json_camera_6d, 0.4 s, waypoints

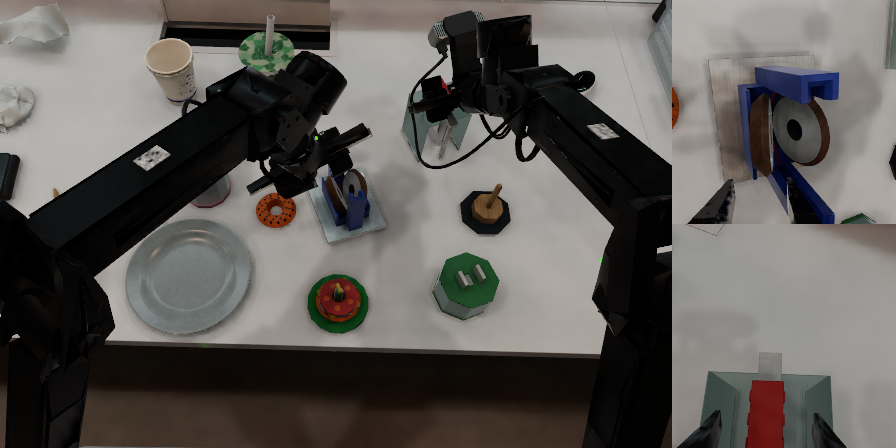R 165 -201 807, -26 -25 93, 94 -30 18, 45. L -18 -65 743, 25 19 95, 90 -42 -15, 27. Camera 737, 2 -47 -88
{"right": {"position": [0.165, -0.201, 0.807], "rotation": [-0.236, -0.920, -0.313, 0.938, -0.300, 0.176], "gripper": 0.045}, "left": {"position": [-0.018, -0.065, 0.743], "rotation": [-0.370, -0.886, 0.278, 0.896, -0.420, -0.146], "gripper": 0.027}}

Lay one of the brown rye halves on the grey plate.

{"right": {"position": [0.172, -0.191, 0.782], "rotation": [-0.240, -0.924, -0.297, 0.938, -0.300, 0.175], "gripper": 0.082}, "left": {"position": [-0.010, -0.052, 0.774], "rotation": [-0.372, -0.877, 0.305, 0.893, -0.428, -0.142], "gripper": 0.026}}
